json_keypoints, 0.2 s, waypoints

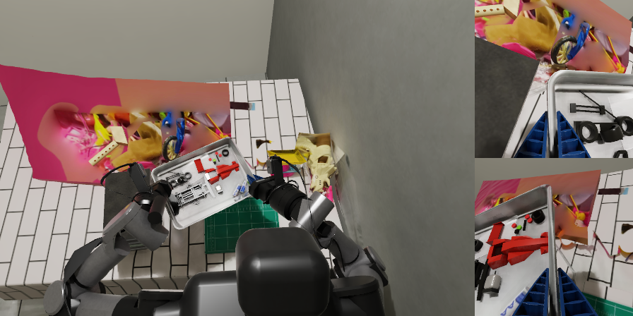R 409 -16 292, 67 51 -54, 35 -86 -37, 10. L 399 291 288, 69 8 -72, 37 -90 25, 9. Camera 8 44 1285, 43 -2 -90, -5 -100 0
{"right": {"points": [328.8, -77.2, 357.3, 403.8, -3.4, 297.8, 414.2, -28.9, 286.6]}, "left": {"points": [316.3, 281.0, 375.0, 404.2, 278.2, 292.1, 393.6, 304.1, 284.9]}}

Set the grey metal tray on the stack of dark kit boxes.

{"right": {"points": [331.8, -67.4, 359.5, 407.0, 2.9, 297.1, 414.3, -14.2, 289.8]}, "left": {"points": [315.3, 289.9, 380.2, 402.3, 292.1, 297.0, 394.7, 309.8, 291.9]}}
